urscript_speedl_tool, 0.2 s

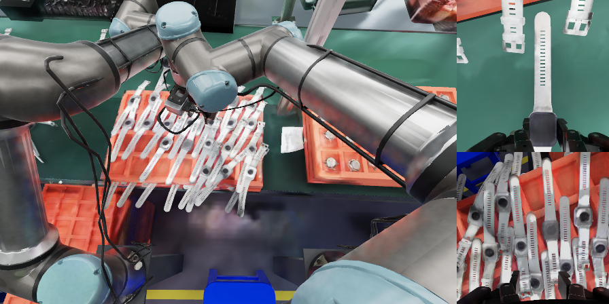R -86 591 362, 1 100 -1, -90 1 44, 50. L -244 721 692, 3 100 8, -96 0 28, 35. Camera 755, 0 92 39, 100 0 0

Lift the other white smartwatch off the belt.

speedl(in_tool([0.000, 0.000, 0.000, 0.00, 0.00, 0.00]), a=5) # right
rq_move(108) # right
speedl(in_tool([-0.002, 0.001, -0.039, -0.02, 0.05, 0.00]), a=5) # left
rq_move(255) # left
